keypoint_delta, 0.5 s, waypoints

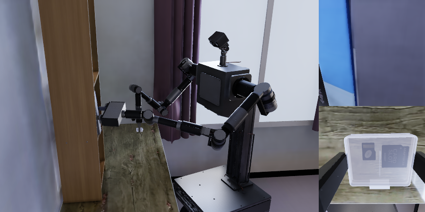R -146 888 1957, 1 100 0, -9 0 100, 52. L -343 536 1372, -99 1 13, -13 22 -97, 68. Base. Head -7 39. Camera 1006, 0 34 94, 100 0 0

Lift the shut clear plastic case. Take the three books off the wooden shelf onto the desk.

R500500500500500505501500494 L502488506505495539494512459 B500500500 E500500
